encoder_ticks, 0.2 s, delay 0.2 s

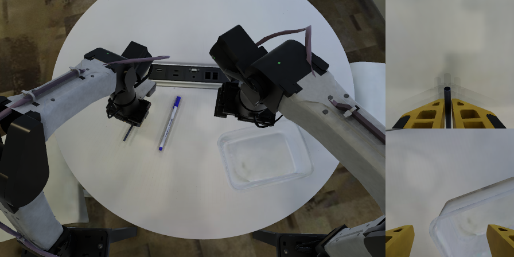R joints 37 102 94 -74 6 45, 295 -102 171, 18 1 -98, -14 -99 -4, 64. L joints -24 116 81 -60 1 -2, 322 168 28, -8 3 -100, -36 -93 0, 4. Camera 71 -8 725, 31 2 -95, 3 -100 -1
2473,3203,3115,1211,2116,2565,64,1776,3366,2971,1366,2056,2021,4

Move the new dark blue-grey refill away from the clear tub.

2530,3337,3238,1211,2097,2668,64,1879,3291,2911,1383,2050,2239,0
